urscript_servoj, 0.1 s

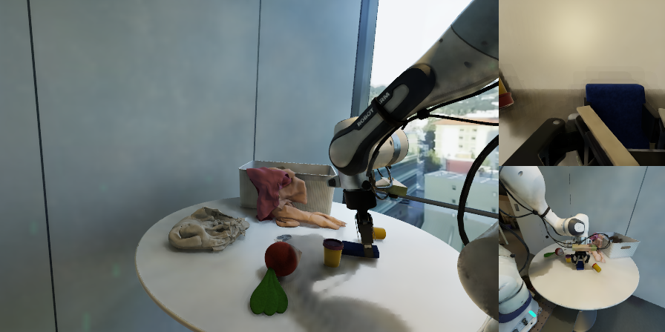R joints -23 -18 -5 -150 -14 124 -48, 307 -202 17, -22 -7 -97, -48 88 5, 46. Camera 32 486 331, 73 -66 -15, -67 -74 4
servoj([-0.4021, -0.3139, -0.0808, -2.6212, -0.2400, 2.1595, -0.8370])
rq_move(121)

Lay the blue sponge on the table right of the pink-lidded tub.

servoj([-0.4098, -0.2963, -0.0846, -2.5995, -0.2462, 2.1987, -0.8227])
rq_move(237)
